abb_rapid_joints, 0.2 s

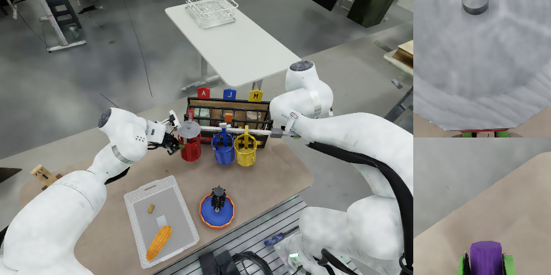R joints -39 -26 24 -138 -4 110 107, 375 -552 182, -14 -22 -97, -85 52 0, 24. L joints -25 23 -12 -95 -40 133 82, 553 -97 162, -3 -63 -78, -100 3 1, 17. Camera 21 49 943, 53 -27 -80, -45 -89 0
T_ROB_R: MoveAbsJ [-38.9,-26.1,23.8,-138.3,-4.2,110.5,106.6], vmax, fine, tool0;
T_ROB_R: g_MoveTo 24.4;
T_ROB_L: MoveAbsJ [-24.8,22.7,-11.6,-95.1,-39.8,132.9,82.0], vmax, fine, tool0;
T_ROB_L: g_MoveTo 16.9;

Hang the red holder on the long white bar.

T_ROB_R: MoveAbsJ [-38.7,-26.0,24.0,-138.0,-4.0,110.2,106.9], vmax, fine, tool0;
T_ROB_R: g_MoveTo 0.5;
T_ROB_L: MoveAbsJ [-24.8,22.5,-11.7,-95.4,-39.8,133.2,82.0], vmax, fine, tool0;
T_ROB_L: g_MoveTo 0.1;
